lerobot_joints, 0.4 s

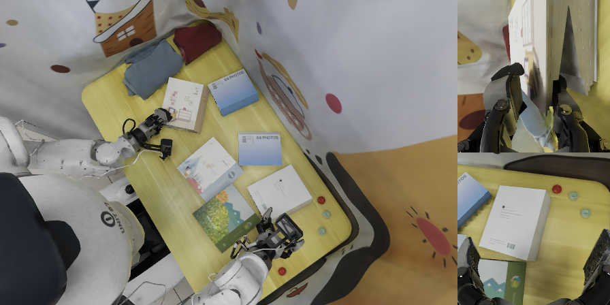R joints -89 -74 92 -127 -73 0 65, 454 -244 201, 80 13 -59, 16 -99 0, 120. L joints 115 -64 -64 -108 154 13 -42, 323 278 55, 91 22 -36, -32 -18 -93, 26. Camera 348 -95 1086, 9 13 -99, 84 -54 0
{"right_j1.pos": -89.2, "right_j2.pos": -74.4, "right_j3.pos": 91.7, "right_j4.pos": -126.9, "right_j5.pos": -73.3, "right_j6.pos": 0.0, "right_j7.pos": 64.6, "right_grip.pos": 100, "left_j1.pos": 114.8, "left_j2.pos": -64.2, "left_j3.pos": -64.0, "left_j4.pos": -107.6, "left_j5.pos": 153.9, "left_j6.pos": 13.1, "left_j7.pos": -41.5, "left_grip.pos": 21}

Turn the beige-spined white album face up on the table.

{"right_j1.pos": -89.2, "right_j2.pos": -74.4, "right_j3.pos": 91.7, "right_j4.pos": -126.9, "right_j5.pos": -73.3, "right_j6.pos": 0.0, "right_j7.pos": 64.6, "right_grip.pos": 100, "left_j1.pos": 114.7, "left_j2.pos": -64.7, "left_j3.pos": -64.5, "left_j4.pos": -107.7, "left_j5.pos": 151.4, "left_j6.pos": 14.6, "left_j7.pos": -40.4, "left_grip.pos": 0}
